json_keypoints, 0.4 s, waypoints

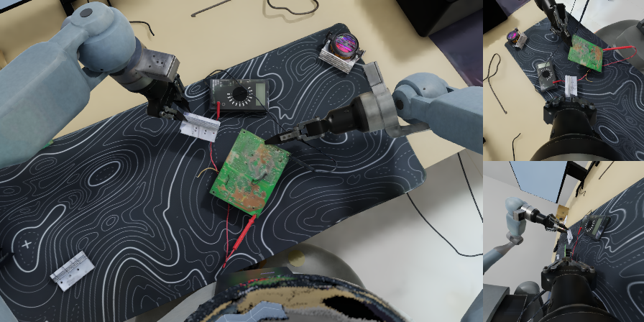R 353 -69 84, -11 97 -24, 28 -20 -94, 2. L 434 86 63, -15 -31 -94, -90 43 0, 17. Camera 118 13 1028, 21 -3 -98, -13 -99 0
{"right": {"points": [365.9, -185.1, 112.9, 350.1, -67.1, 94.7, 356.3, -71.5, 73.9]}, "left": {"points": [451.6, 122.8, 176.1, 417.0, 93.5, 63.5, 450.2, 77.6, 63.4]}}

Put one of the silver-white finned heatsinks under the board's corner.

{"right": {"points": [365.5, -185.0, 112.9, 350.0, -67.2, 93.5, 355.5, -71.2, 74.7]}, "left": {"points": [448.0, 75.4, 171.0, 421.3, 42.7, 58.3, 439.4, 34.1, 58.2]}}
